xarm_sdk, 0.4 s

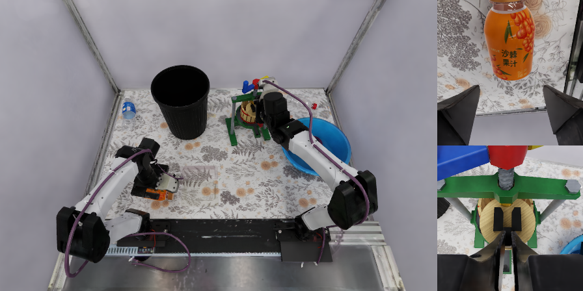R 407 -139 257, 90 17 -40, 19 -98 3, 10. L 157 294 101, -1 -5 -100, -98 19 0, 80. Camera -177 8 961, 51 1 -86, 1 -100 -1
right.set_servo_cartesian([407.3, -139.0, 257.2, 176.2, -66.4, 14.6])
right.set_gripper_position(96)
left.set_servo_cartesian([156.6, 294.2, 100.6, -179.9, -2.7, -100.9])
left.set_gripper_position(775)

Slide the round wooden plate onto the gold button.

right.set_servo_cartesian([420.0, -132.8, 258.9, 177.8, -67.6, 13.2])
right.set_gripper_position(0)
left.set_servo_cartesian([156.5, 294.2, 100.6, -180.0, -2.7, -100.9])
left.set_gripper_position(779)
